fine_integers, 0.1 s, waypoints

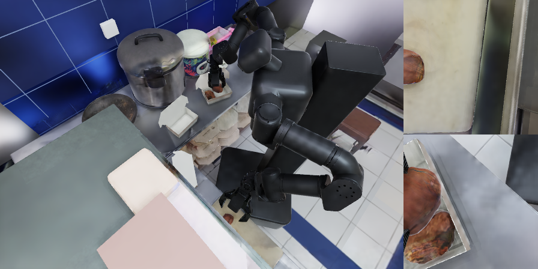R 260 -342 129, -9 -16 -98, 98 18 -12, 54. L 46 464 111, 21 44 -87, 90 -43 1, 95. Camera 121 708 1194, 12 -52 -84, -97 -23 0
26039,-34180,12927,19737,23921,-2845,5432,4650,46400,11098,-23695,-15062,-6208,9460

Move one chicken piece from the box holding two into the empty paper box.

26362,-33515,13205,19368,24201,-2849,4672,4541,46363,11090,-23732,-15003,-6196,9460
